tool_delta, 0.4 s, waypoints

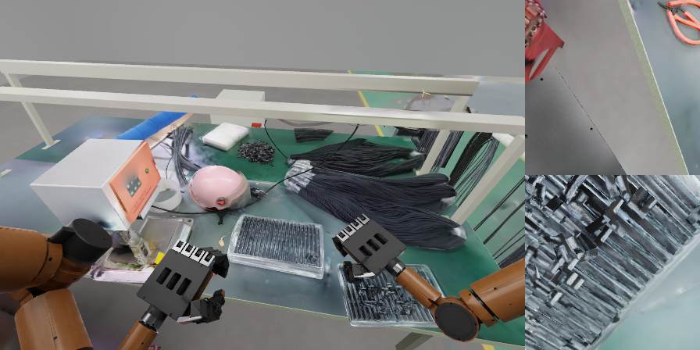R 284 706 428, 2 99 15, -6 15 -99, 29, tips -95 -79 144, -90 -106 146, -66 -123 145, -38 -90 42, -19 -109 35. L -118 628 301, 37 92 17, -17 -11 98, 41, tips -94 77 146, -98 118 149, -73 135 148, -37 90 43, -18 109 35. Base. Head 0 39. Camera 787, 0 63 78, 100 0 0

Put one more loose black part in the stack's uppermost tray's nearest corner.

R509503514500500500499t500500500i500500500m500500500r500500500l499500499 L501501500500500500499t500500500i500500500m499501500r499501499l500500499 B500500499
